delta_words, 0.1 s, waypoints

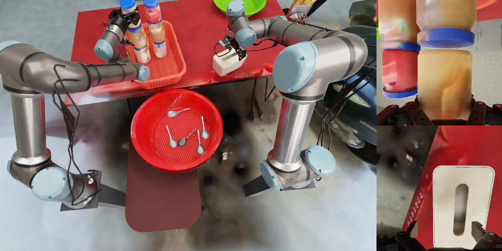R 258 804 835, 22 97 14, -53 0 85, 88. L -298 595 940, 25 -1 97, -97 2 25, 71. Camera 928, -1 90 44, 100 1 0

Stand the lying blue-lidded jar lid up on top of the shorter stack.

R right 0 tipaway 0 L down 10 tipaway 0 close 35
